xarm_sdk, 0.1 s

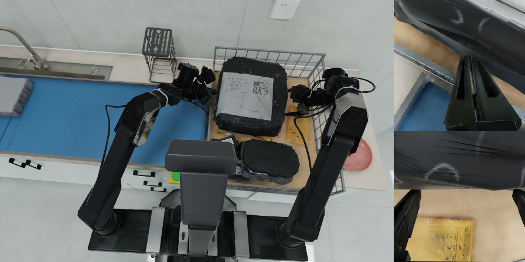R 463 -335 132, 29 58 -77, 96 -11 27, 86. L 498 -37 129, 38 -73 -57, -88 -47 2, 0. Camera -41 2 936, 41 3 -91, 6 -100 0
right.set_servo_cartesian([463.2, -334.6, 131.8, 160.3, -35.6, 95.1])
right.set_gripper_position(690)
left.set_servo_cartesian([498.0, -36.5, 129.1, 178.2, -55.5, -60.5])
left.set_gripper_position(0)

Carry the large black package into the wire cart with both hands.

right.set_servo_cartesian([463.0, -307.0, 125.3, 158.1, -39.9, 100.0])
right.set_gripper_position(695)
left.set_servo_cartesian([478.5, -72.9, 134.0, 178.9, -59.6, -65.8])
